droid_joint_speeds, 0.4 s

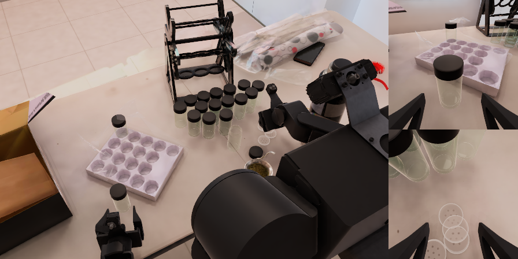R joints -13 26 37 -96 -26 -44 57, 439 -236 52, 57 -10 -82, -15 -99 2, 58. L joints -21 -32 3 91 25 -21 11, 342 322 78, 92 -34 -17, -35 -94 -1, 65. Camera -118 344 897, 58 -30 -76, -47 -88 0

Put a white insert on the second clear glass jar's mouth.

[0.01, -0.01, -0.01, 0.03, -0.02, 0.02, -0.04, 0.40, 0.05, 0.02, -0.02, -0.10, -0.03, -0.01, 0.08, 0.34]
